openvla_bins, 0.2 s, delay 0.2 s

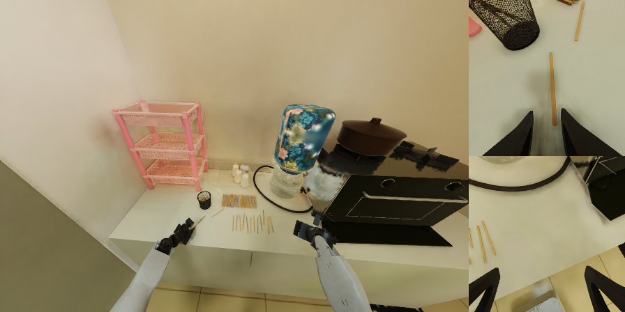R 360 373 646, 24 35 91, 89 29 -35, 89. L -265 445 821, 33 4 94, 78 55 -30, 30. Base. Camera 853, 2 -83 -56

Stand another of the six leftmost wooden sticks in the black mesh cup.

128 128 128 128 128 128 252 128 127 129 130 129 128 87 128 128 128
